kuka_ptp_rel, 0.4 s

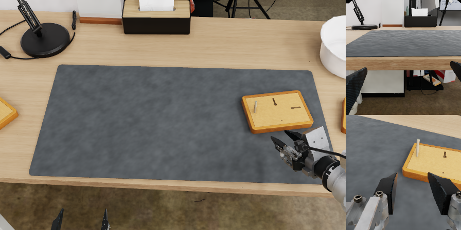R joints -52 42 17 108 46 -33 -7, 598 -231 88, 81 41 -42, 45 -89 1, 41. L joints 96 -61 -17 -115 -20 -19 -22, 427 229 25, 100 -2 -1, -2 -100 7, 101. Camera 78 17 841, 61 2 -79, 3 -100 0

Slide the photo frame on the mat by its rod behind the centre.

R: PTP_REL {A1 19.51, A2 -1.19, A3 -13.25, A4 -11.73, A5 -0.57, A6 -6.43, A7 -10.55}
R: GRIP(39.9)
